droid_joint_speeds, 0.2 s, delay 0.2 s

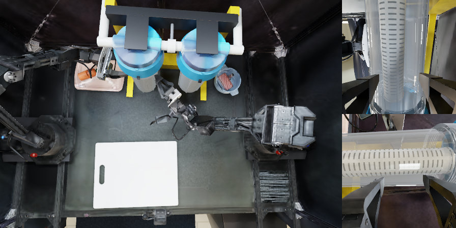R joints -10 24 32 42 -67 -113, 222 16 173, 74 67 5, -5 -2 100, 61. L joints 68 24 31 -99 83 -35, 276 121 172, -21 -98 0, 98 -21 0, 61. Camera -7 0 856, 14 -5 -99, -1 -100 5

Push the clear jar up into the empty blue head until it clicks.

[0.00, -0.04, -0.01, -0.07, 0.06, -0.05, 0.00, -0.06, 0.01, 0.00, -0.04, 0.08, 0.04, 0.00]
